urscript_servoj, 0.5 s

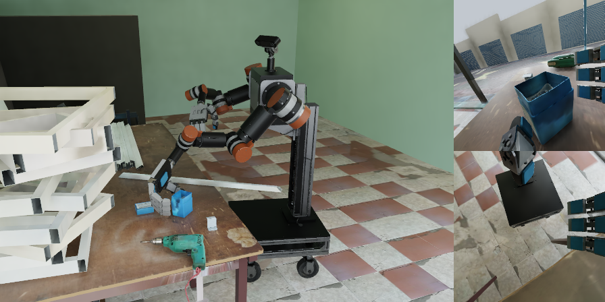R joints 162 -98 29 56 -98 51 -18, 412 -45 137, -35 -36 -87, -68 -54 50, 79, tips -101 -51 144, -124 -147 145, -98 -166 142, -69 -180 139. L joints -130 -91 -112 62 63 -51 -156, 601 674 64, -83 49 -27, 48 87 12, 104, tips -103 48 144, -135 172 142, -105 186 141, -74 198 139. Torso joints 514. Base. Head 35 36. Camera 566 2254 856, -10 -93 -34, -99 11 0
servoj([2.8333, -1.7035, 0.5053, 0.9814, -1.7059, 0.8920, -0.3056]) # right
rq_move(113) # right
set_thumb([-0.101, -0.051, 0.144]) # right
set_index([-0.124, -0.147, 0.145]) # right
set_middle([-0.098, -0.166, 0.142]) # right
set_ring([-0.069, -0.180, 0.139]) # right
servoj([-2.2604, -1.5813, -1.9606, 1.0865, 1.0979, -0.8818, -2.7263]) # left
rq_move(72) # left
set_thumb([-0.103, 0.048, 0.144]) # left
set_index([-0.135, 0.172, 0.142]) # left
set_middle([-0.105, 0.186, 0.141]) # left
set_ring([-0.074, 0.198, 0.139]) # left
set_torso([0.514])
set_base([0.000, 0.000, 0.0000])
set_head([0.6113, 0.6274])

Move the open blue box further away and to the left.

rq_move(110) # right
set_thumb([-0.101, -0.052, 0.144]) # right
set_index([-0.123, -0.146, 0.145]) # right
set_middle([-0.097, -0.165, 0.142]) # right
set_ring([-0.068, -0.179, 0.139]) # right
servoj([-2.2535, -1.5765, -1.9607, 1.0807, 1.0979, -0.8741, -2.7372]) # left
rq_move(71) # left
set_index([-0.135, 0.171, 0.142]) # left
set_ring([-0.074, 0.197, 0.139]) # left
set_base([0.000, 0.000, -0.0005])
